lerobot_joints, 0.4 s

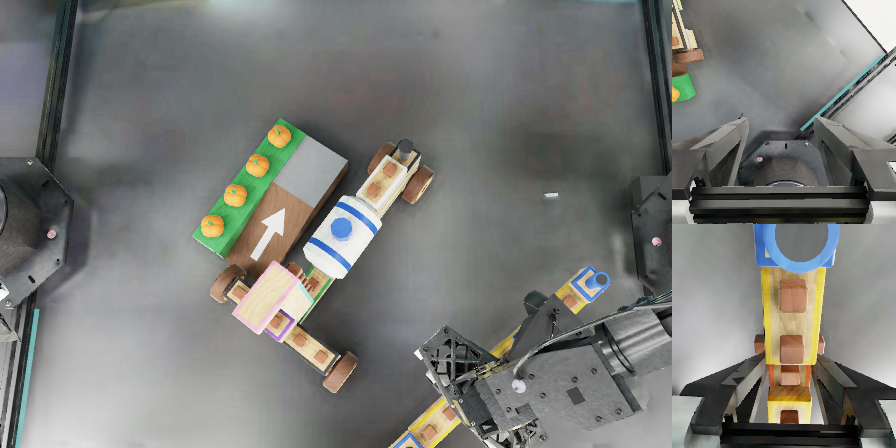R joints 29 14 24 1 53 166, -186 -150 46, -1 -2 -100, -74 -68 2, 31. L joints -45 -31 24 0 85 0, -164 296 291, -14 -16 -98, -71 70 -1, 50. Camera -167 -22 774, 25 5 -97, 3 -100 -4
{"right_j1.pos": 29.0, "right_j2.pos": 13.7, "right_j3.pos": 23.7, "right_j4.pos": 1.2, "right_j5.pos": 53.2, "right_j6.pos": 166.5, "right_grip.pos": 51, "left_j1.pos": -44.7, "left_j2.pos": -31.2, "left_j3.pos": 24.0, "left_j4.pos": 0.3, "left_j5.pos": 84.7, "left_j6.pos": 0.4, "left_grip.pos": 81}

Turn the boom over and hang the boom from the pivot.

{"right_j1.pos": 27.9, "right_j2.pos": 9.2, "right_j3.pos": 20.5, "right_j4.pos": 1.0, "right_j5.pos": 55.1, "right_j6.pos": 165.4, "right_grip.pos": 0, "left_j1.pos": -46.9, "left_j2.pos": -25.5, "left_j3.pos": 25.9, "left_j4.pos": 20.9, "left_j5.pos": 85.1, "left_j6.pos": 18.5, "left_grip.pos": 81}
